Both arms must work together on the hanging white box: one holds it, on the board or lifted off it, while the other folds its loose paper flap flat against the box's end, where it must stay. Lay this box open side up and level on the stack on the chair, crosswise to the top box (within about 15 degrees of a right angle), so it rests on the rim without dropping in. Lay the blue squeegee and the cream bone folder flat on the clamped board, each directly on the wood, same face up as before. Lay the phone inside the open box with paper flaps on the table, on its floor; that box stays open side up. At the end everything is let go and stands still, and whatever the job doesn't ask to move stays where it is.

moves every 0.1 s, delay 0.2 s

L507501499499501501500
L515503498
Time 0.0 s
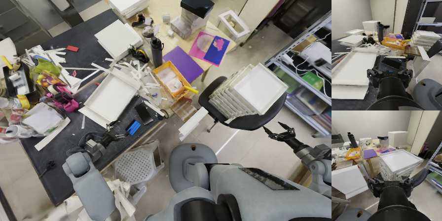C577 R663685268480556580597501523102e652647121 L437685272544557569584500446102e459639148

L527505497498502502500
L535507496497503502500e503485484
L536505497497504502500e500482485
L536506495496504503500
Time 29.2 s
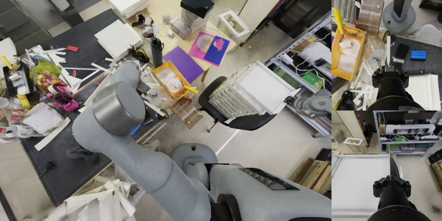C577 R703692304540585535565500424008e714581212 L464697316504600498438501421035e473558254

R500500500500500500508 L503534497
R500500500500500500510 L503525499
R500500500500500500506e502506497 L501518498
R500496500e503507495 L500508500
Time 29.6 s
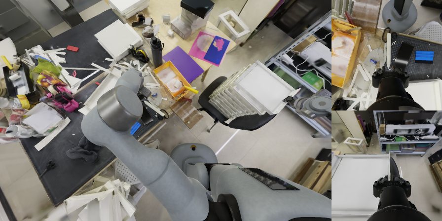C577 R703692304540585535565500424021e715582212 L464710315504600497438500421030e470565256

R499493498 L500503499e494505498
R496483497 Le493504496
R493475497 L501502499
R492468497 L501502499
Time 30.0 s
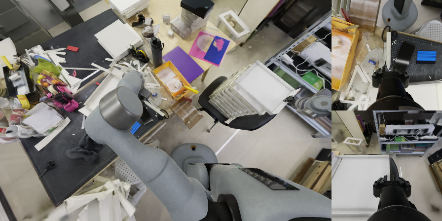C577 R703689303540585534565499424024e715583209 L464711315504600498438501421030e469568256

R492467497e505507483 L500502499
R494477499e504507488 L500501499
R495482500
R497482498
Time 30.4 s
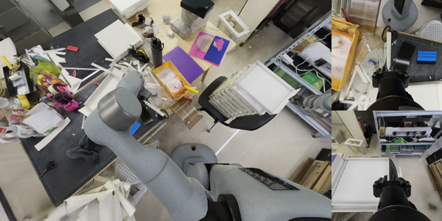C577 R700678302540585535565500424024e717584204 L464712315504600497438500421030e468568256

R497480500 Le494503496
R498484500 Le493504496
R498487500
R499491500
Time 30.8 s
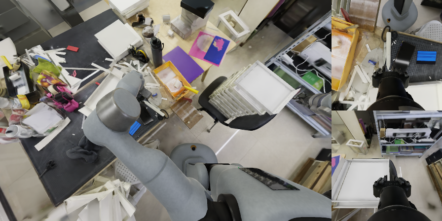C577 R700672301540585534565500424024e717585202 L464712315504600497438500421030e468569255

R499492500
R499493499
R499492500
R499492500
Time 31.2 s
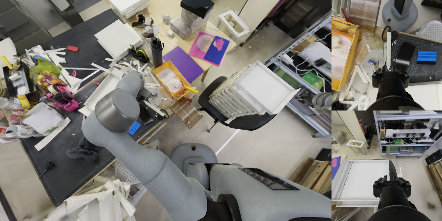C577 R699669301540585534565500424024e717585201 L464712315504600497438500421030e467569255

R499492500
R499495500 Le494504496
R499497500 Le494504496
hold
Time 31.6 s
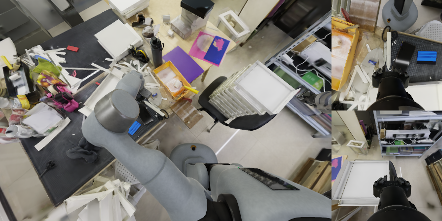C577 R699667301540585535565500424024e717585200 L464712315504600497438500422030e467569255

hold
hold
hold
hold
